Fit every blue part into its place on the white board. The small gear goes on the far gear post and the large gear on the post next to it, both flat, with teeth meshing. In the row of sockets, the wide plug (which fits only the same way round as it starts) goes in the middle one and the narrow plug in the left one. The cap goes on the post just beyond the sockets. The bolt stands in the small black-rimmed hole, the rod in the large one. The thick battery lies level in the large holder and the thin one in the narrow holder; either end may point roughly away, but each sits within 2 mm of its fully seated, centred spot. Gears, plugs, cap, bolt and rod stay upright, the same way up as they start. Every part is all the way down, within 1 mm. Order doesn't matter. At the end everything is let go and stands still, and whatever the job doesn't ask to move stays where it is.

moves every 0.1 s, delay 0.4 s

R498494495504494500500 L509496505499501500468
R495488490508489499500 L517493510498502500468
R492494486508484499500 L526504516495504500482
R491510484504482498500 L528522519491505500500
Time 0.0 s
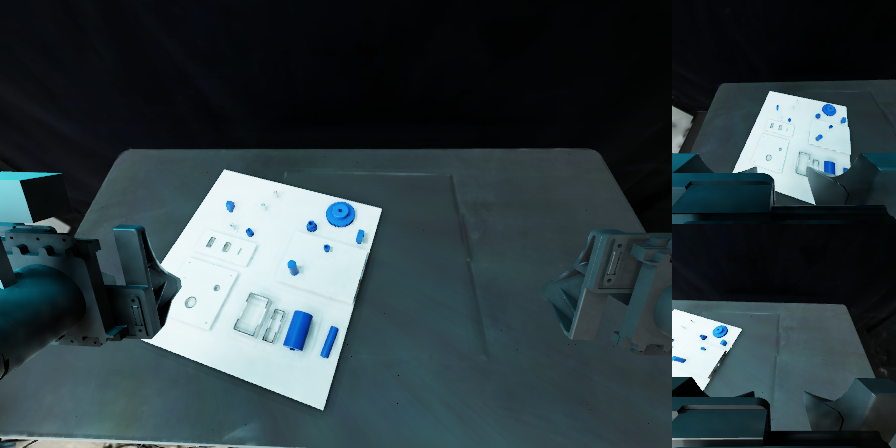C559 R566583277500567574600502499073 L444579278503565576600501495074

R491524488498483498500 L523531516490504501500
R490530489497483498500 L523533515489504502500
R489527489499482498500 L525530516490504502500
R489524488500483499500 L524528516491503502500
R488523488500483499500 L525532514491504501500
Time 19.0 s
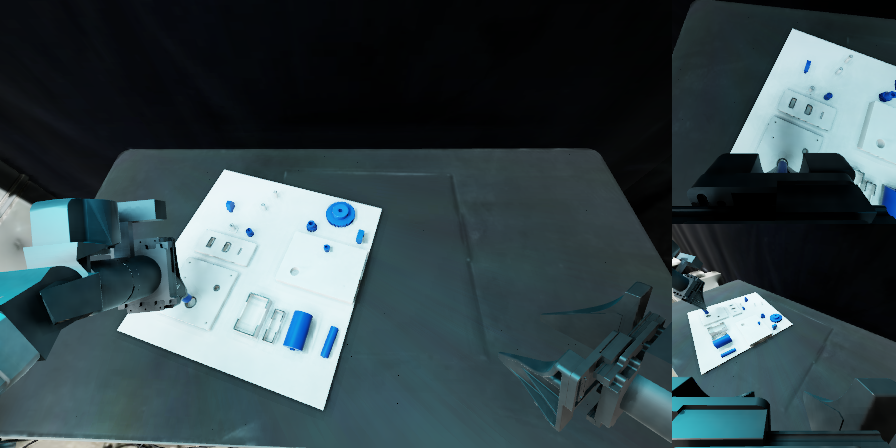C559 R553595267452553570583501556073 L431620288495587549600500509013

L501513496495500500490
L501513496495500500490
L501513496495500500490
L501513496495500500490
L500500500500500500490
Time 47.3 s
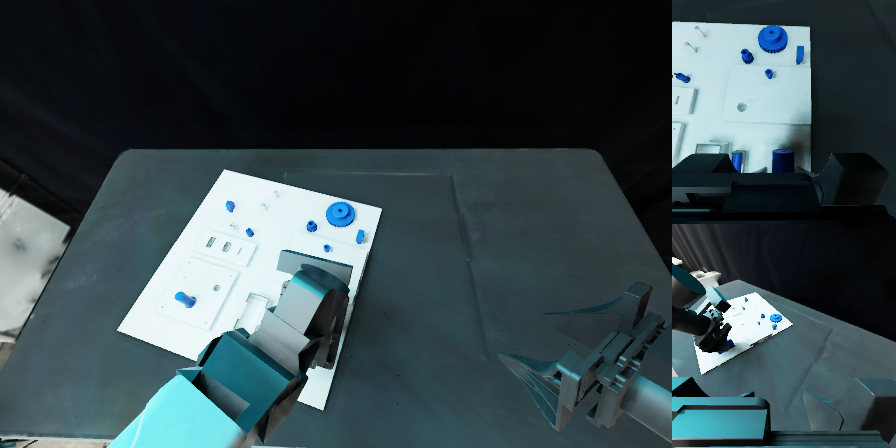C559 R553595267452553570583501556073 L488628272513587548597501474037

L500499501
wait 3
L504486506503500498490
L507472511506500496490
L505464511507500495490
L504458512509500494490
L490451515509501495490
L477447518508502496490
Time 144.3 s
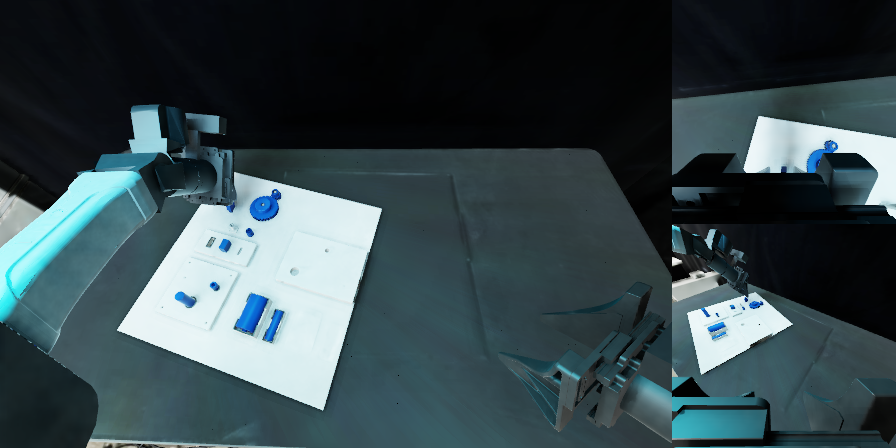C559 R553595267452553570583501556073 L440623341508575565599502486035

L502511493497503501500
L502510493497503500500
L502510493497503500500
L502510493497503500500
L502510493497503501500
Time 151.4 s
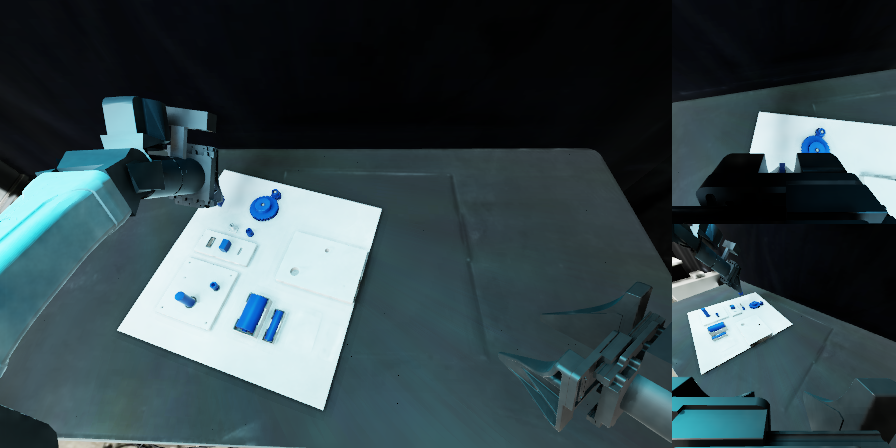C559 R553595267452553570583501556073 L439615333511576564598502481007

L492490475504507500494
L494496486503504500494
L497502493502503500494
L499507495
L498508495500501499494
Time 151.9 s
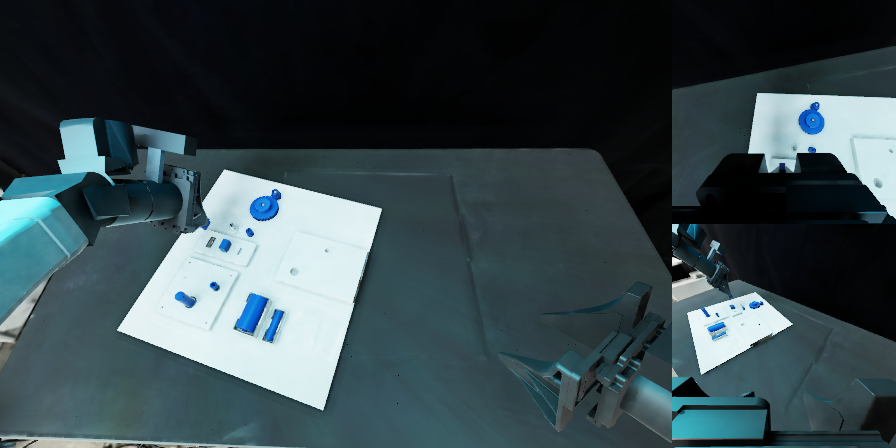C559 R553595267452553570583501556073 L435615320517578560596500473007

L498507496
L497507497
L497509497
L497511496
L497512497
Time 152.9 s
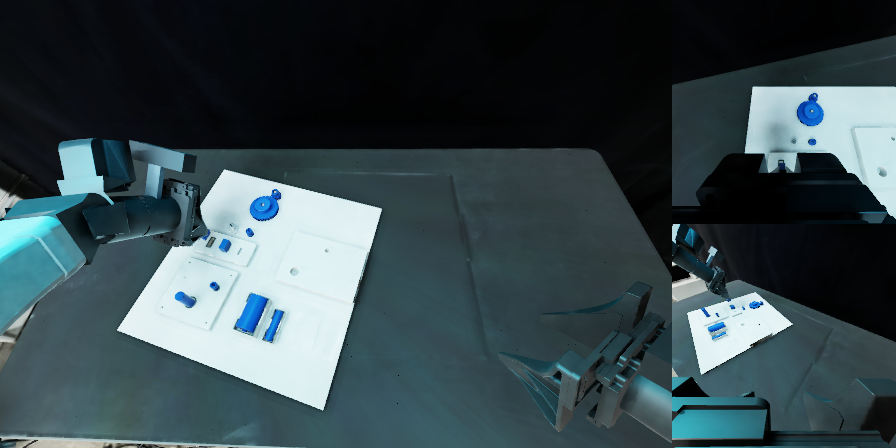C559 R553595267452553570583501556073 L434620317520578560595500469007

L497507497
L497507497
L497507497
L497507497
L497507497
L497506497
L498504498
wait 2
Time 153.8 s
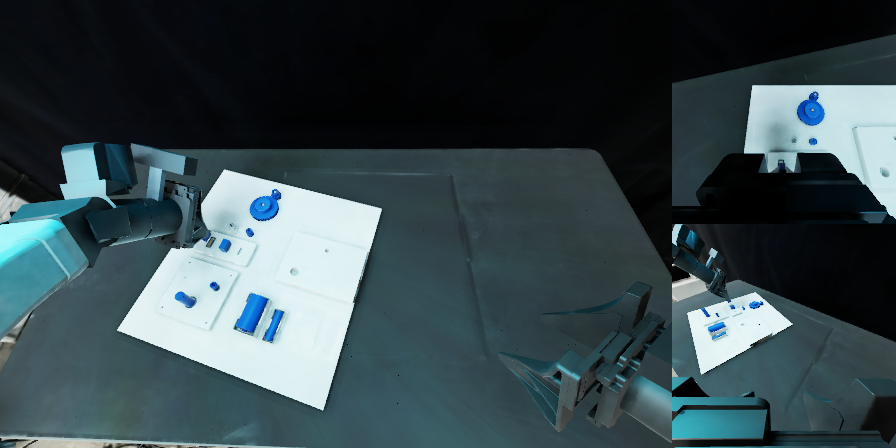C559 R553595267452553570583501556073 L434621317520578560595500469007

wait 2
L501502503500499499494
L501503505500498499494
L501506504
L501509502498498498494
L501507501498498498494
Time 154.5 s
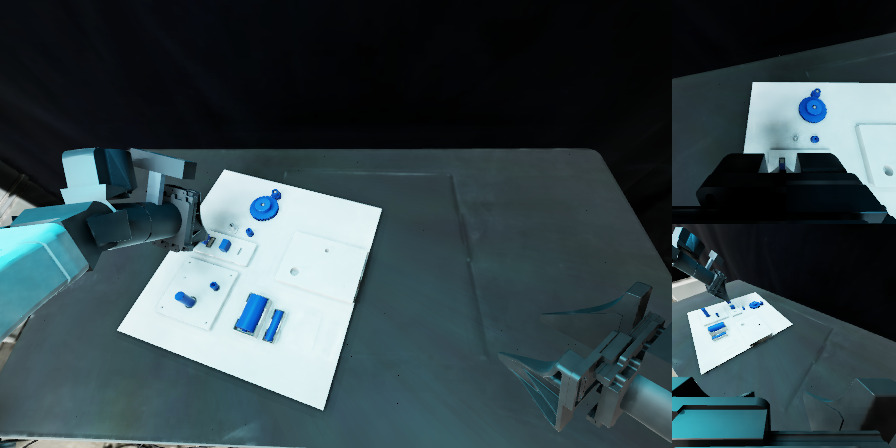C559 R553595267452553570583501556073 L434622316520578560595499470007

L501508500498498498494
L501508500497498499494
L501507500498498499494
L501508500498498499494
L501507500498498499494
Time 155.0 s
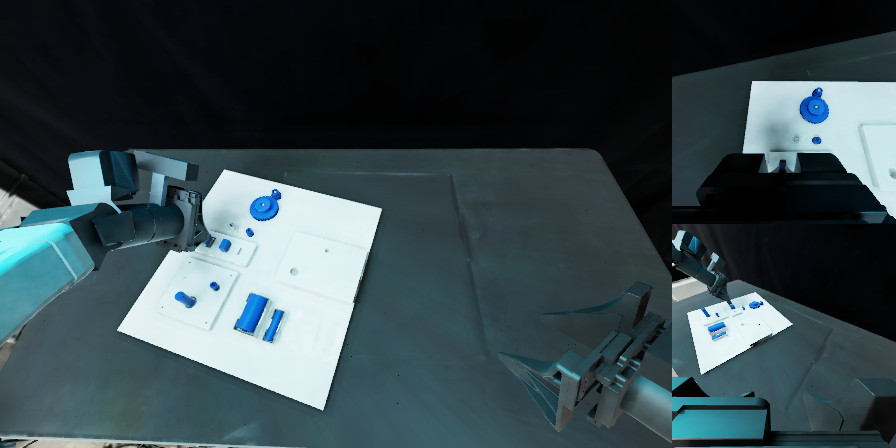C559 R553595267452553570583501556073 L434624317520578559595499469007

L501509500497498499494
L501511499497498498494
L501513499496498498494
L502515498496498498494
L500500500500500500494
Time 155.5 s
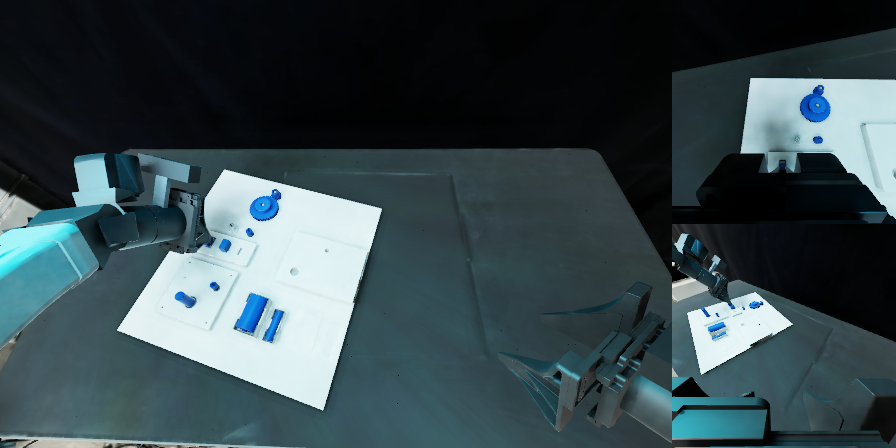C559 R553595267452553570583501556073 L434626317520579558595499469007

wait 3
L501502500
L501504501
L501506500499500499494
L502508500
L501509499
L500510498497500500494
L502510498497500499494
L504510497497501498494
L504509497497501498494
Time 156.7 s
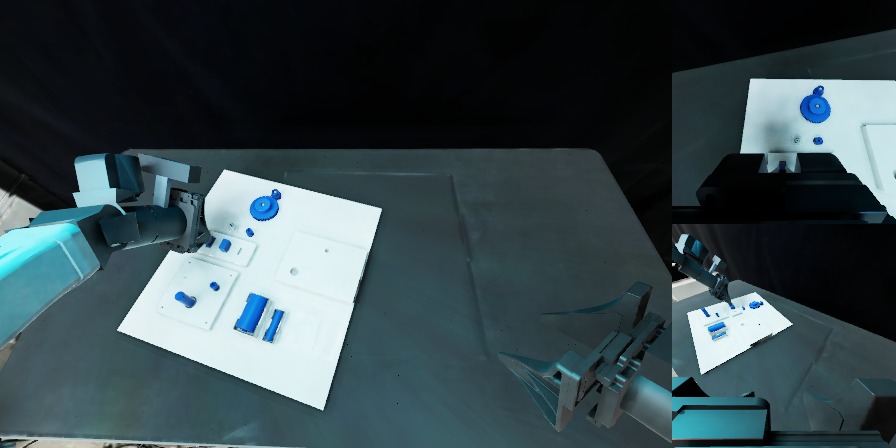C559 R553595267452553570583501556073 L434626317520578559595498469007

L504509497497501498494
L503510498497501498494
L503512497496500499494
L502514496495500499494
L501516494494499500494
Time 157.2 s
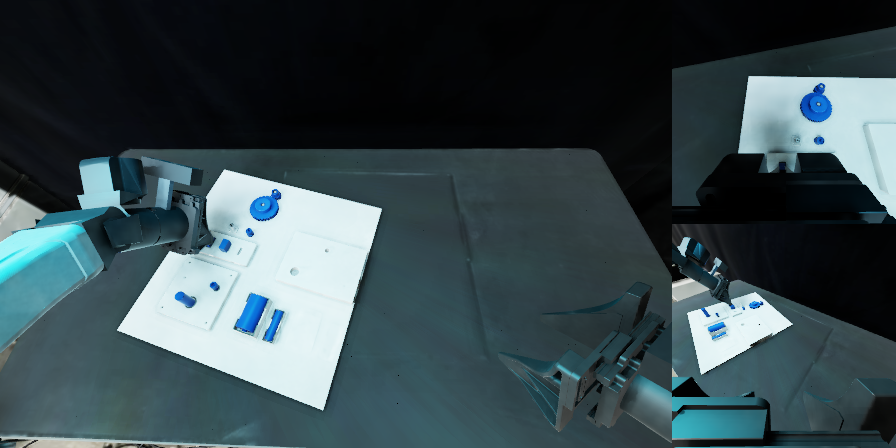C559 R553595267452553570583501556073 L434628317521579558595498469007

L499518493494499501494
L499519493493498501494
L499521493493498501494
L500500500500500500494
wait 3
L500497500500500500514
L500492501502500500514
L502478506505499501513
L504463511508499502500
L501455510509499502500
L496447509511499502500
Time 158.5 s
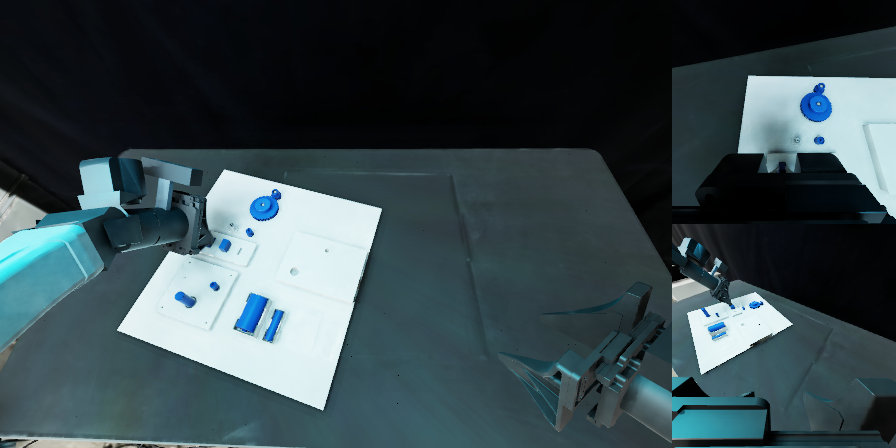C559 R553595267452553570583501556073 L434628317522579558595497469015

L509440510509495502500
L524436511505492503500
L533451512500487503500
L537464514499486503500
L529478512498485503500
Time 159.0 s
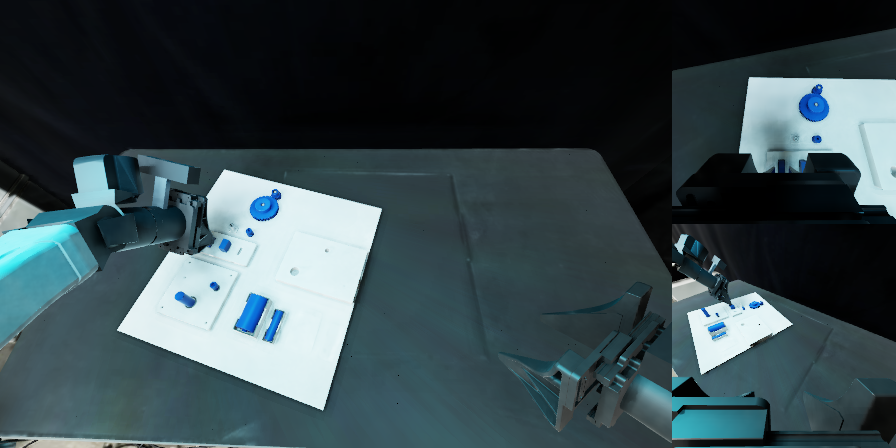C559 R553595267452553570583501556073 L434625316521578558595497469020

L518492509496484503519
L511502506495485503519
L508504505495486502508
L508499506498489502500
L507493509501492502500
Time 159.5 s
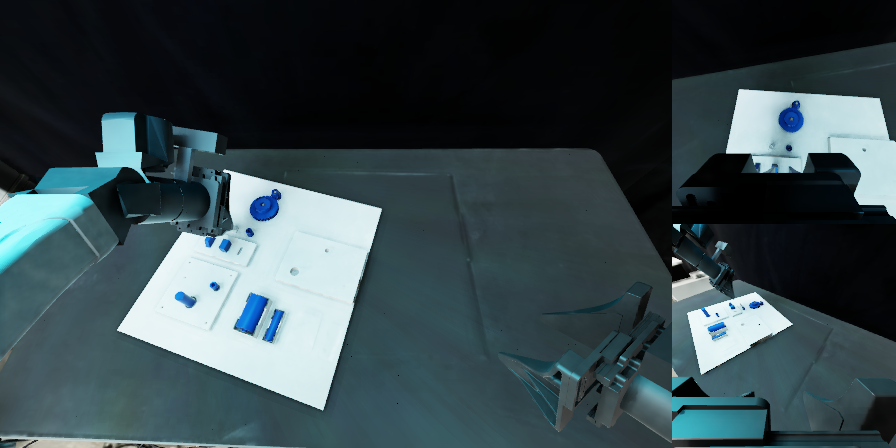C559 R553595267452553570583501556073 L448614317515582555597498476025

L505492509502494501500
L503494509503495501500
L502498509503496501500
L502500508503497501500
L503502507502497502500
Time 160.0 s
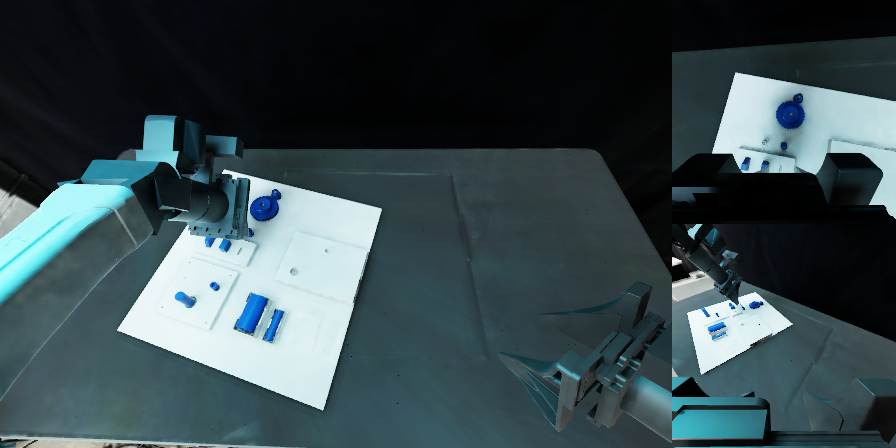C559 R553595267452553570583501556073 L451619316508588548599498487039

L502503504501497502500
L502503502
L502502502
L502502501
L503502501
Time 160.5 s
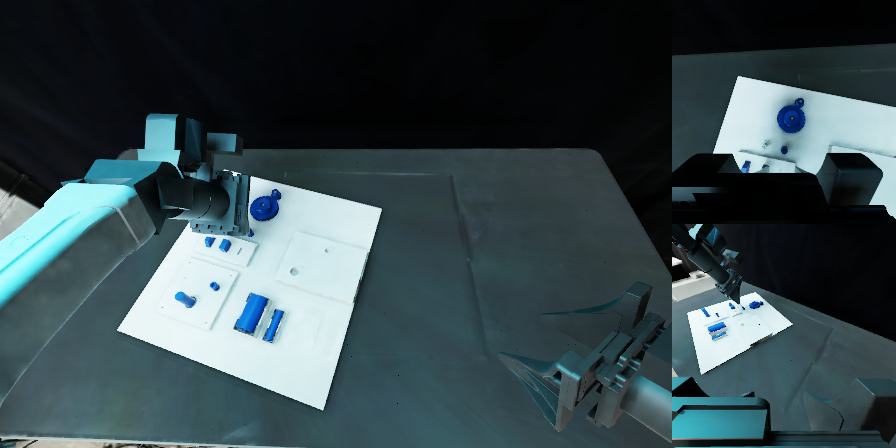C559 R553595267452553570583501556073 L451619317507587550599498489039

L503502501
L503502501
L503502501
L502502501
L502502500
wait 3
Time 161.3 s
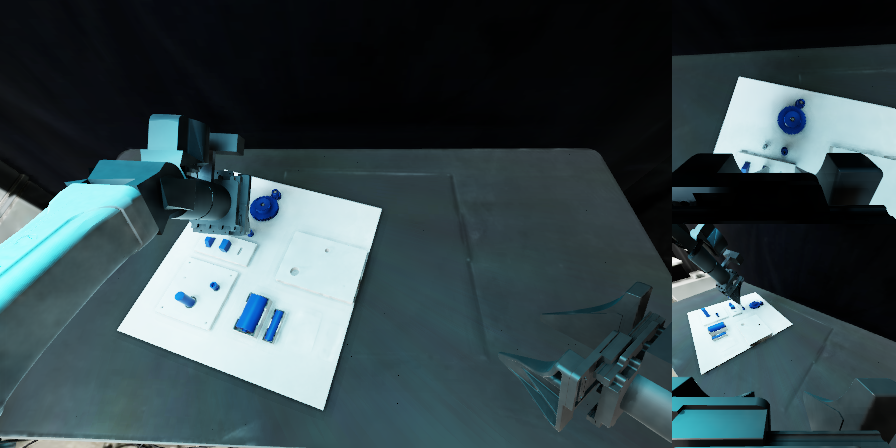C559 R553595267452553570583501556073 L451619318506586550599499490039

L502497511501500499500
L505493523
L505491523
L504496517503501498500
L503500508503501498500
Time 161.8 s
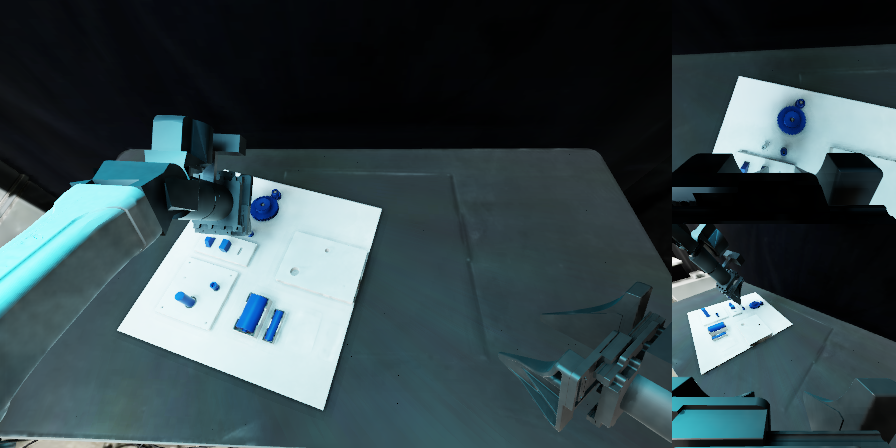C559 R553595267452553570583501556073 L451620318505586550600500491039

L503506506
L503511502500501499500
L502515497497501499500
L502514498
L503512500
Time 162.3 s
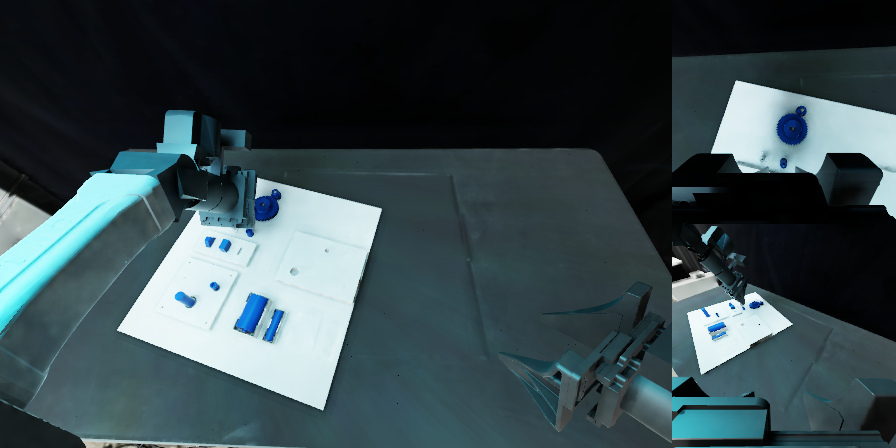C559 R553595267452553570583501556073 L452622323505586550600500491039

L503510500
L502509499
L502509499
L502509499
L502506499
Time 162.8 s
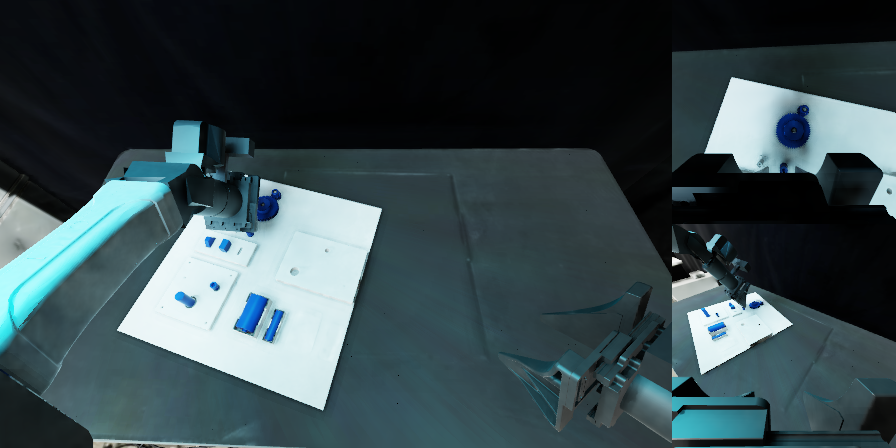C559 R553595267452553570583501556073 L452627323505587549600500491039

L502504499
L502502499
L502501500
L502501500
L502501500
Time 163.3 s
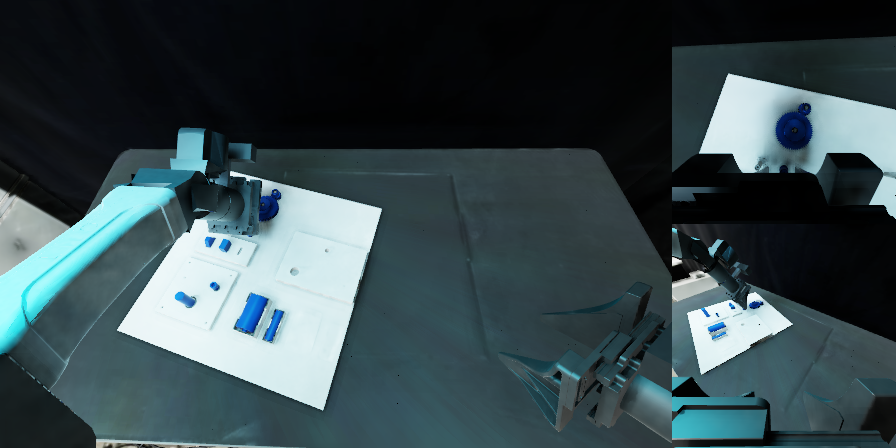C559 R553595267452553570583501556073 L452630323505587549600500491039

L502501500
L502501500
L502501500
L502501500
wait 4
L501499500500500499461
L501499500500500499461
L500499500500500500476
L500499500500500500490
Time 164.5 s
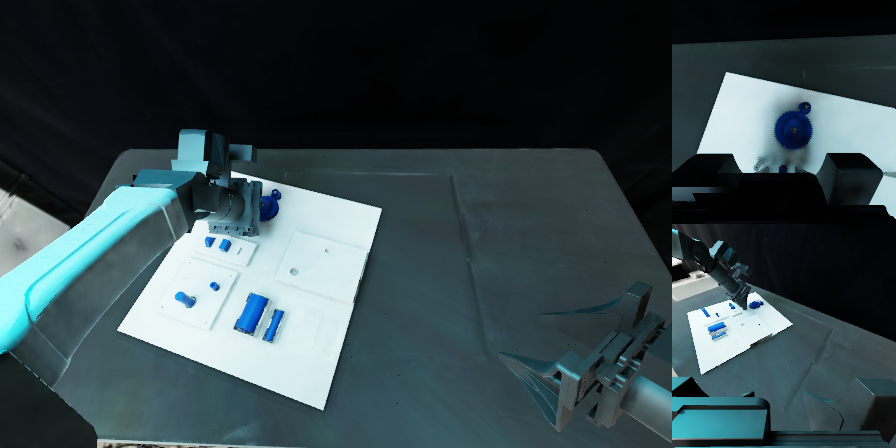C559 R553595267452553570583501556073 L452630323505587549600499491039

L500499500500500500490
L500499500500500500490
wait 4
L498493504502499501490
L497487508503499501490
L497469509506499500490
L497452510509499499490
L486452512507496501490
L478455513506495502490
L474459516506493503490
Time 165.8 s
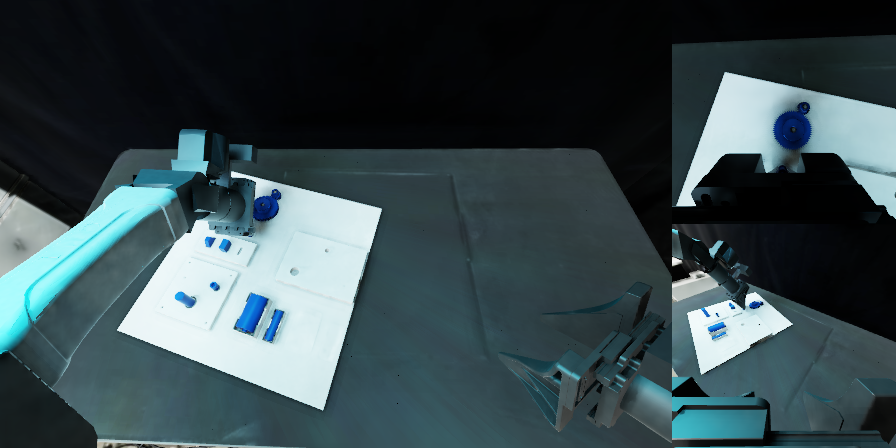C559 R553595267452553570583501556073 L452630323506587548600498490010

L473469514504493504490
L477484509502494503490
L482496507501496502490
L485503503499497501490
L486502503499497501490
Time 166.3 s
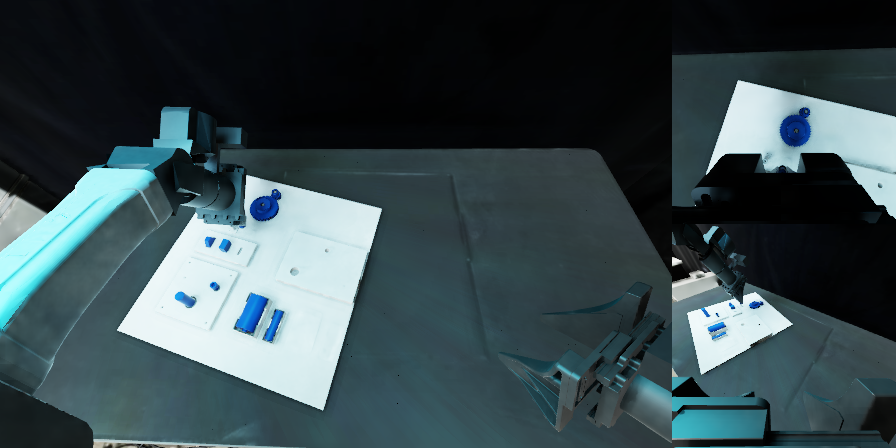C559 R553595267452553570583501556073 L449621324505588548600499493010

L489499505
L491497507503498501490
L492496507504498501490
L492499506503498501490
L492501502
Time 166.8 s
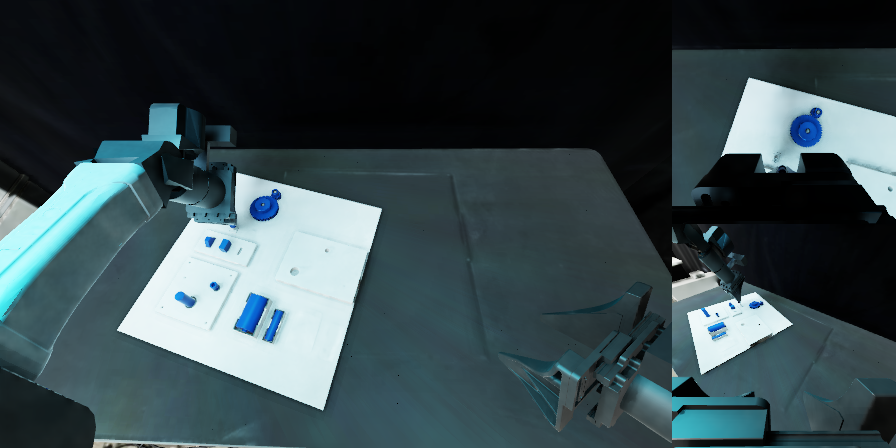C559 R553595267452553570583501556073 L446623324503589545600499496010

L492501500
L492501500
L492501500
L492501500
L492501500
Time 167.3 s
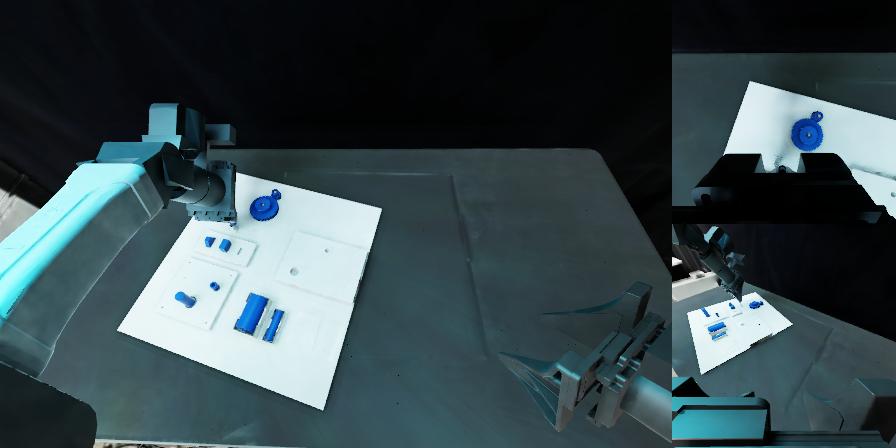C559 R553595267452553570583501556073 L445623325503588548600499496010

L492501500
L495501500
L497500500
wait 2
L497502501501503503490
L495503503501507505490
L496504502500507505490
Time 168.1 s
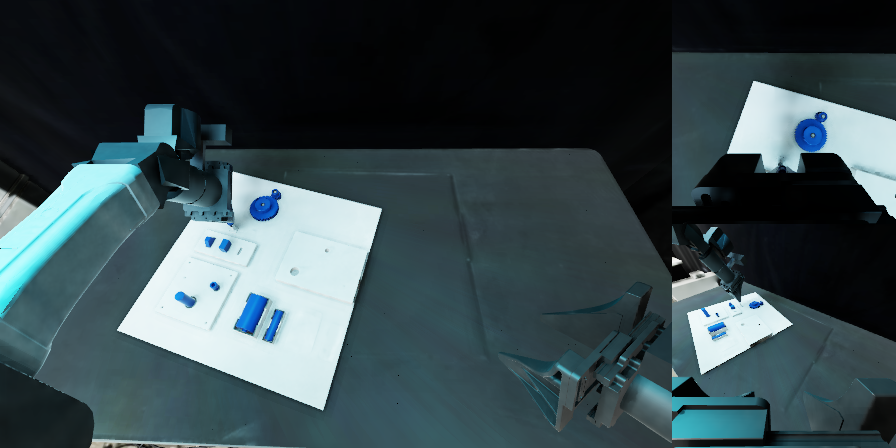C559 R553595267452553570583501556073 L444623325502588548600499497010

L496505501499506504490
L497507501499503503490
L498507501499502502490
L498506501
L498507500499502502490
L498509499498502502490
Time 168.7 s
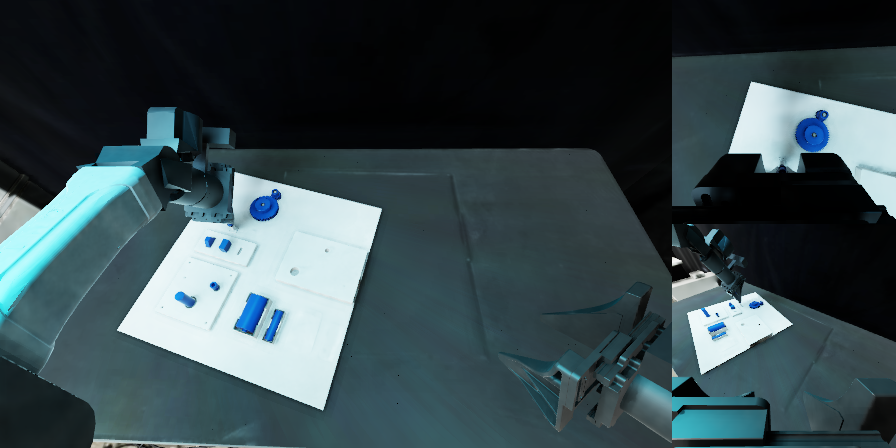C559 R553595267452553570583501556073 L443624326502588548600502492010

L498510499497501502490
L499511498497501501490
L499510498497501501490
L499513498497501501490
L499515497496501501490
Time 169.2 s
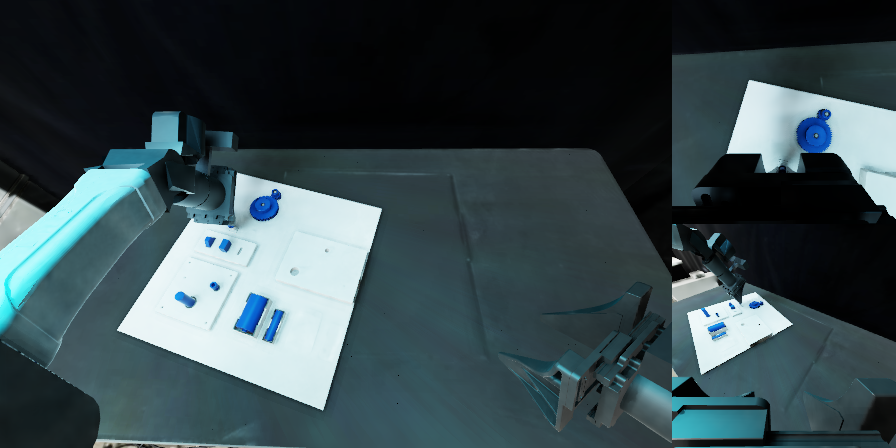C559 R553595267452553570583501556073 L443627326502588547600502492010

L499517497496501501490
L500500500500500500490
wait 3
L500495501501500500515
L500488501502500500515
L500473505506500500514
L500457509510500500500
L500451508510500500500
L500444507511500500500
L500432502511500500500
